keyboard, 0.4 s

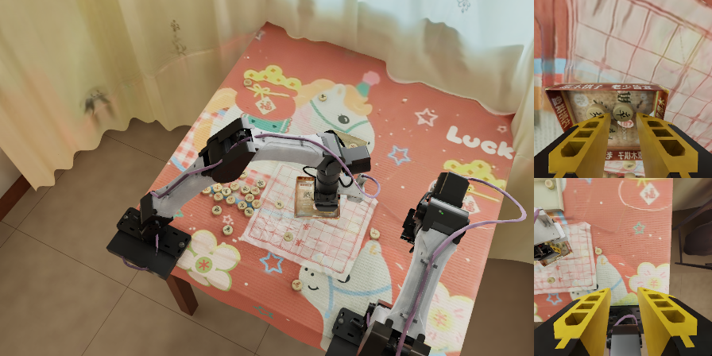R 339 997 453, 15 94 29, 89 0 -45, 34. L 161 1196 653, 7 100 0, -7 0 -100, 32. Camera 1223, 0 85 52, 100 0 0

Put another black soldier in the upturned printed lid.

L> a9 r53 w3 i1 q1 l3 z12
